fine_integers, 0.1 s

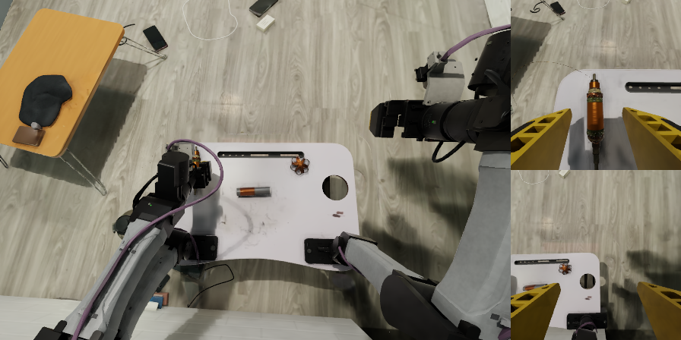R 273 -278 302, 47 -2 -88, 0 -100 2, 94. L 240 210 66, 66 4 -75, 6 -100 0, 66. Camera 55 5 717, 26 2 -97, 3 -100 -2
27277,-27843,30190,30306,98,7550,9440,23955,21044,6551,-29143,-892,-11026,6572

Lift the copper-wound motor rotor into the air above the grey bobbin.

27277,-27843,30191,30306,99,7551,9440,23722,21113,5946,-29151,-895,-11029,6590
